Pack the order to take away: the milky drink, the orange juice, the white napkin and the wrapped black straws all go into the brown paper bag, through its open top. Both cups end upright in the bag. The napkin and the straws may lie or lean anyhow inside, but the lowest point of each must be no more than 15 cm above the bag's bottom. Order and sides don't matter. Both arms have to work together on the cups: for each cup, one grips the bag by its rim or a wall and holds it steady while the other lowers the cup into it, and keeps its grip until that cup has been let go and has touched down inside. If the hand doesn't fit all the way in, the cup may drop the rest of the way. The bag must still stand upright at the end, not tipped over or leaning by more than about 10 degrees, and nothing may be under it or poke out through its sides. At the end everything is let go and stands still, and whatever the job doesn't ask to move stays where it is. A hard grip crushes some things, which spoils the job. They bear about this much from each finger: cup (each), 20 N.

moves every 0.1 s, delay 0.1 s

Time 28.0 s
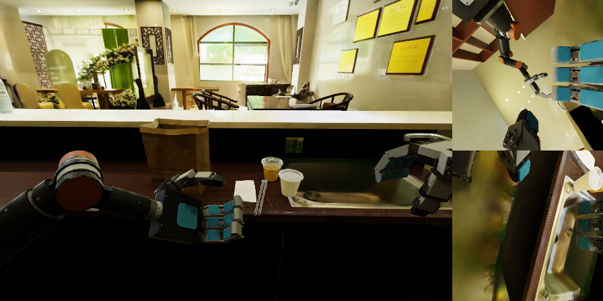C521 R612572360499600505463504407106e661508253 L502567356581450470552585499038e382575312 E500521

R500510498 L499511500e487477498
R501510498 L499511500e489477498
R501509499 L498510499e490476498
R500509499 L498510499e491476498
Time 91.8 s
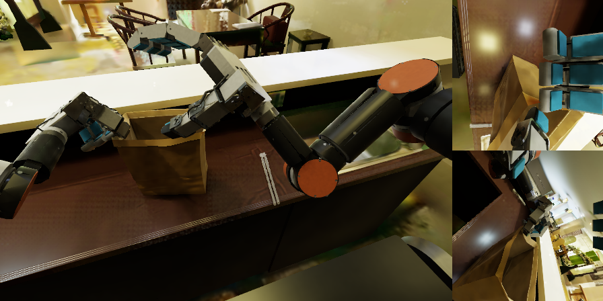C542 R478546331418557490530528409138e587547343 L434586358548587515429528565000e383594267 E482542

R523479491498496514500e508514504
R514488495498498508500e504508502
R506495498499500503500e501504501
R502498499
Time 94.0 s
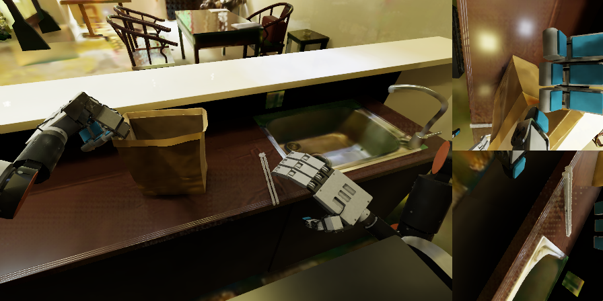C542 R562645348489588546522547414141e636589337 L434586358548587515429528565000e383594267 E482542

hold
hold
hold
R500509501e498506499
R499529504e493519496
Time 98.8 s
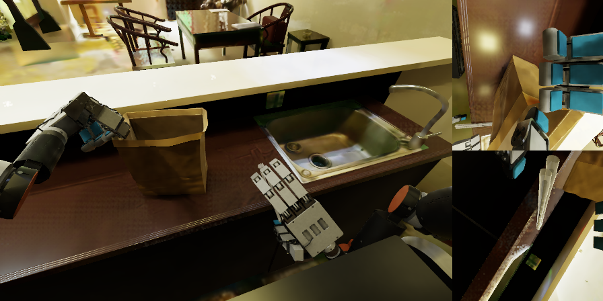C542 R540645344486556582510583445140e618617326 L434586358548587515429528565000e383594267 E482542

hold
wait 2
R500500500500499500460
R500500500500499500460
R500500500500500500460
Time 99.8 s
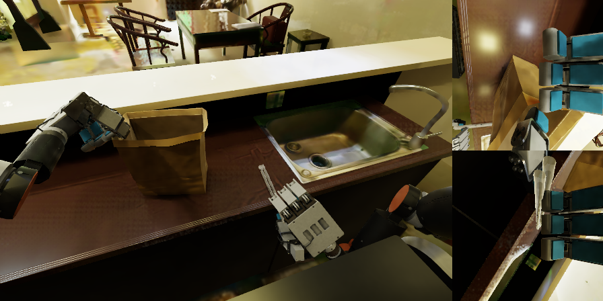C542 R540645344486556582510583445005e618617326 L434586358548587515429528565000e383594267 E482542

R500500500500500500493
R500500500500500500488
hold
hold
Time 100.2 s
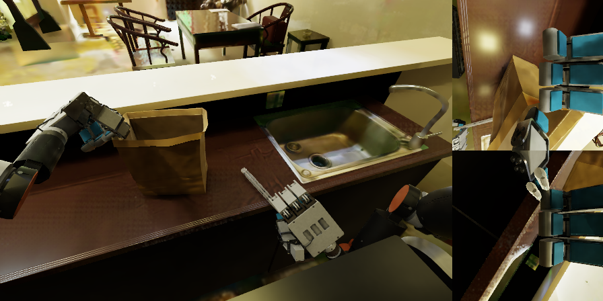C542 R540645344486556582510583445000e618617326 L434586358548587515429528565000e383594267 E482542

hold
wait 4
R500495501e501497502
R499482503e503489509
R498467505e506480515
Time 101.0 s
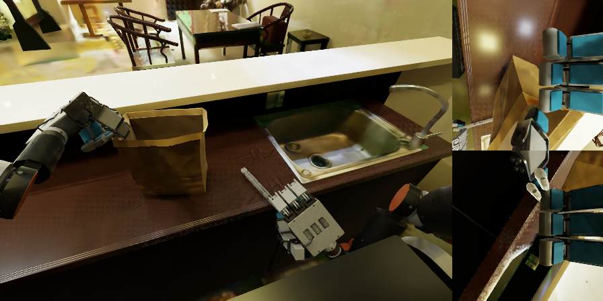C542 R540642344486556581510583445000e619614328 L434586358548587515429528565000e383594267 E482542

R499460506e508475517
R500463505e507476515
R500475503e505484509
R501491501e502494503
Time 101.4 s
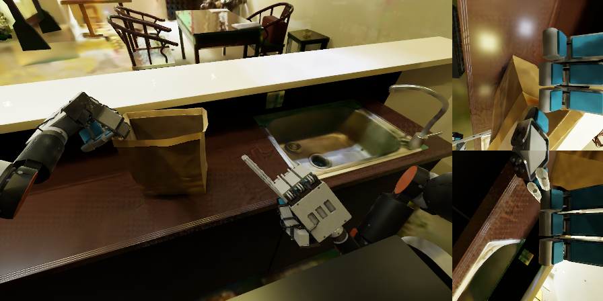C542 R540627346486556581510583445000e622606333 L434586358548587515429528565000e383594267 E482542

hold
hold
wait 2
R496495505501500500500e499496503
R485483518503500498500e497484510
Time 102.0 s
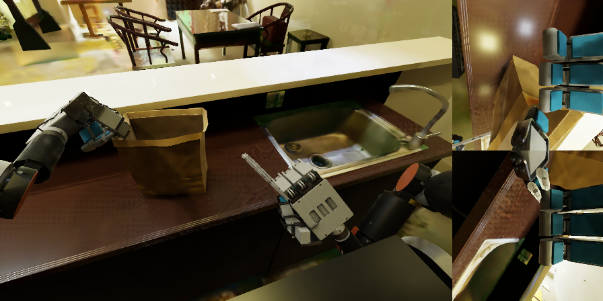C542 R539626347486556582511583445000e622602336 L434586358548587515429528565000e383594267 E482542

R473466533506500496500e495470518
R466449541507500496500e494459521
R463437542508499496500e495451521
R465431537508499497500e496449517
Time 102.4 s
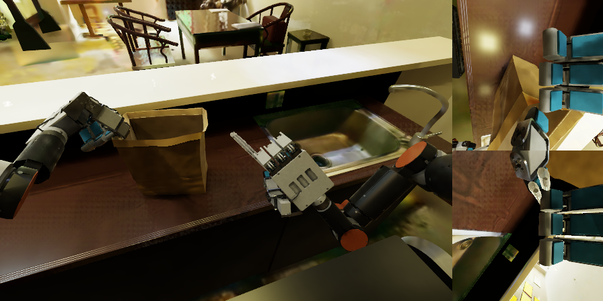C542 R525607363489549587517587453000e620588342 L434586358548587515429528565000e383594267 E482542

R471434527506499498500e497453512
R478445517504498498500e499461507
R487464509503499499500e500475504
R496486503e500491501
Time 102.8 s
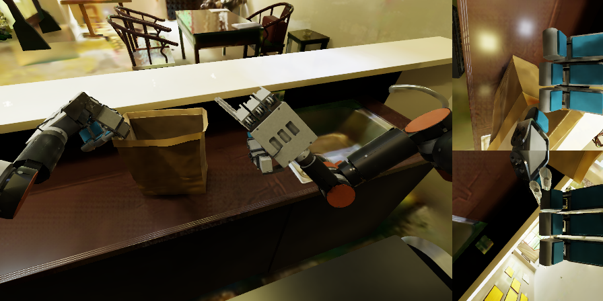C542 R515584372489543589521589459000e619573346 L434586358548587515429528565000e383594267 E482542

R499498500
hold
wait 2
R498499501500499499500e500496500
R493496505499499497500e499489501
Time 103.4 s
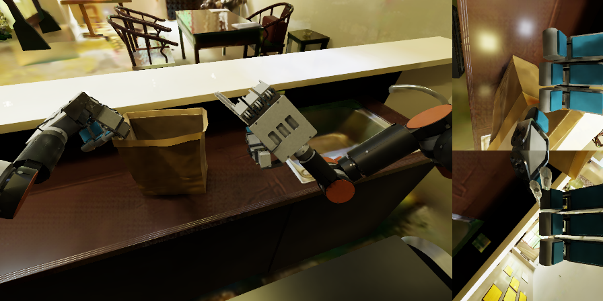C542 R514583372489543589521589460000e618569347 L434586358548587515429528565000e383594267 E482542

R487490510497499495500e497479502
R482485514495499493500e495469501
R479479515494499491500e494461500
R478473514493498490500e495453496
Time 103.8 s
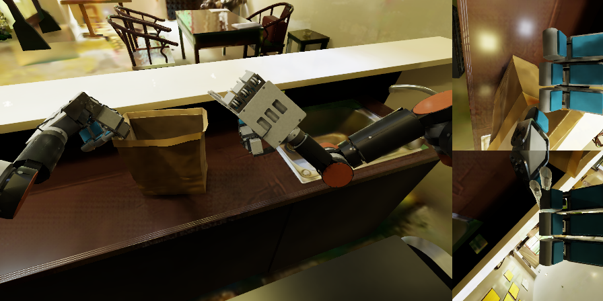C542 R507578378493552585532582453000e617557346 L434586358548587515429528565000e383594267 E482542

R480469511491498491500e495447492
R483465505489499491500e495444487
R485462497487499491500e497442481
R489460488485499492500e499441475
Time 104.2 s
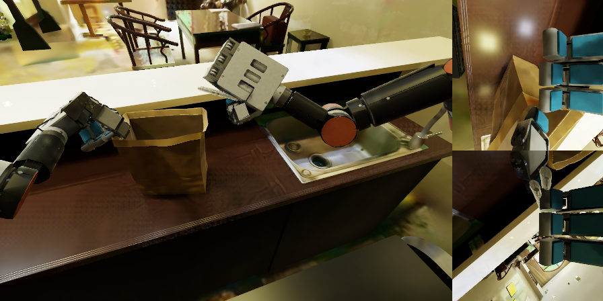C542 R499565380500568573545566439000e615534341 L434586358548587515429528565000e383594267 E482542

R493458478485498493500e501443469
R495458469485498494500e503447465
R498459462485499495500e503452462
R500463456485498497500e504458460
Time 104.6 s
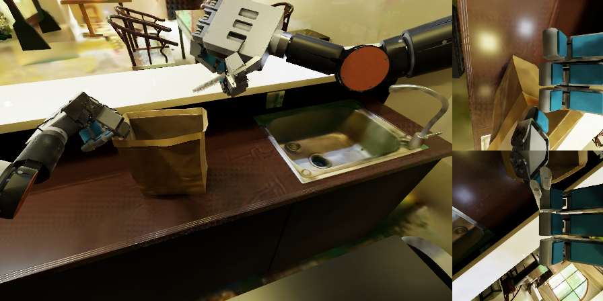C542 R497550369506583556551546427000e616513329 L434586358548587515429528565000e383594267 E482542

R501468453486497497500e505465461
R502472456489498497500e505472464
R502478461491498498500e504480471
R502485469493498499500e504486478
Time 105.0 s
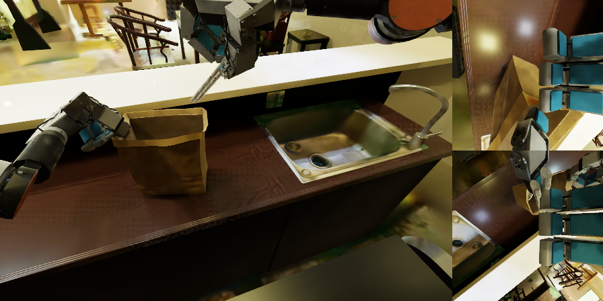C542 R497537347509593535557524421000e618499313 L434586358548587515429528565000e383594267 E482542

R501491483497499500500e502492487
R501497495e500497495
hold
hold
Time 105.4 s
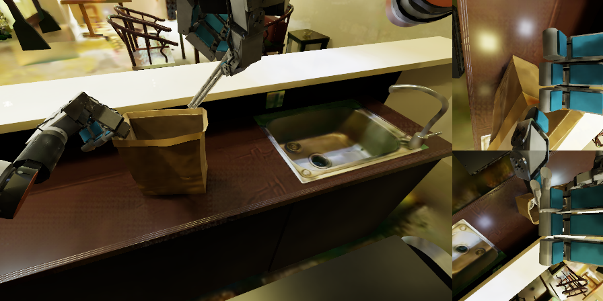C542 R498535342508594533557522421000e618496309 L434586358548587515429528565000e383594267 E482542

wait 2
R498505503499500499500e495501502
R492519511495500496500e486506513
R484536518492499493500e476515528
R479551521489498491500e468524537
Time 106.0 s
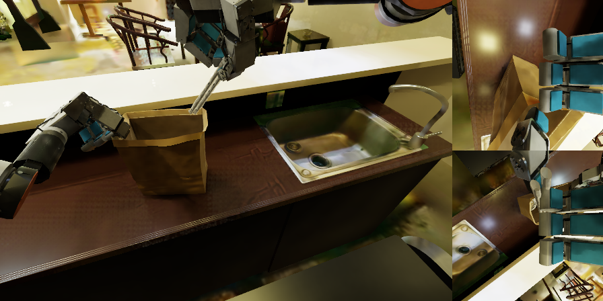C542 R494543347514595527559514420000e612500314 L434586358548587515429528565000e383594267 E482542

R478560520486498490500e465531538
R479564515486498491500e465535535
R482561508486498492500e469536530
R487550503488498493500e475532523
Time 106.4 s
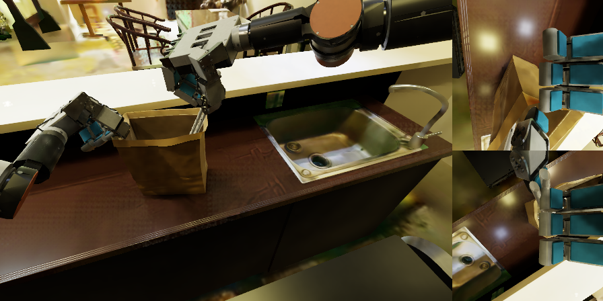C542 R486569354527596507562488422000e599512328 L434586358548587515429528565000e383594267 E482542

R492530502494498496500e486521514
R497511501e495508505
hold
hold
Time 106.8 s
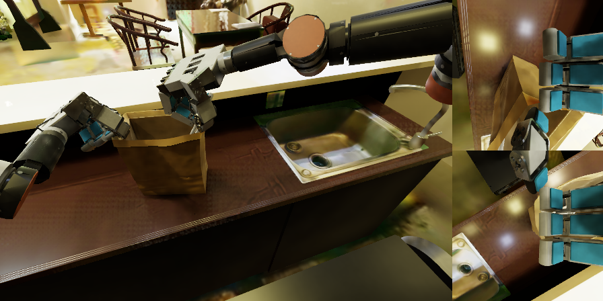C542 R484577355530595503562482424000e594519333 L434586358548587515429528565000e383594267 E482542

hold
hold
R499481501501501503500e505493496
R500445501505501508500e514482489
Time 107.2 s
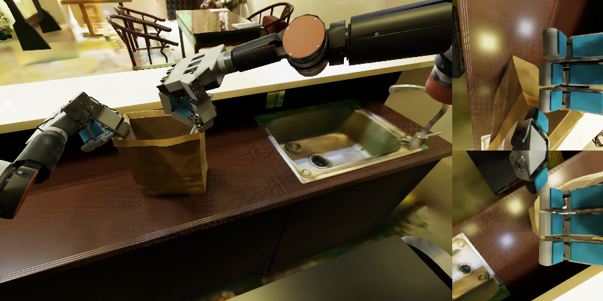C542 R483574355529596503562484423000e595517332 L434586358548587515429528565000e383594267 E482542

R501439500506500509500e516481488
R501470500503500504500e508491494
R501495499
R500500500
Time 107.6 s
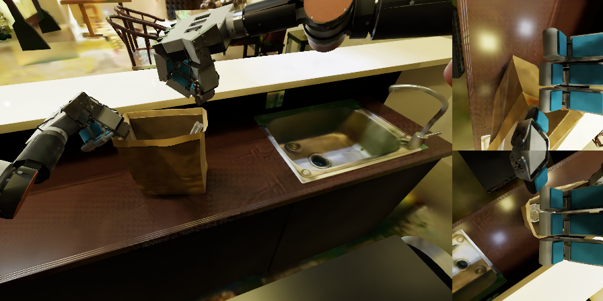C542 R484558355521597508563492423000e599512329 L434586358548587515429528565000e383594267 E482542

hold
hold
R500497500500500500540 L500501500500500500540
R500493500500500500540 L500501500500500500540
R500491500500500500540 L500501500499500501523
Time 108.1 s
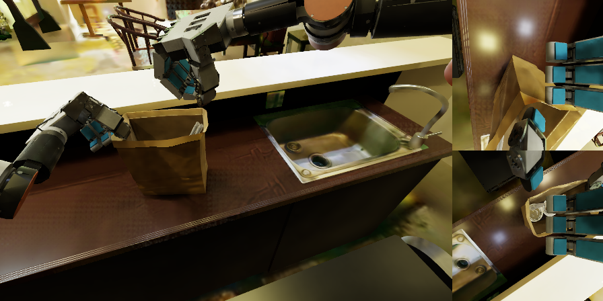C542 R483557355522597508563492423035e599512328 L433586358548586515429528565033e383594267 E482542

R500490500500500500540
R499490500500500500540
R499491500500500500540
R500495500500500500540 L500495500
